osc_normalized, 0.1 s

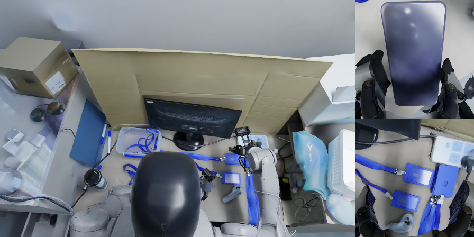R 464 -350 212, 57 15 -81, 26 -96 1, 121. L 246 -156 73, 24 -28 -93, -69 -72 4, 79. Camera 2 -38 1338, 47 3 -88, 7 -100 1

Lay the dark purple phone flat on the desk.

[0.000, 0.000, 0.000, 0.000, 0.000, 0.000, -1.00, -0.018, -0.018, -0.065, 0.000, -0.001, -0.009, 0.36]
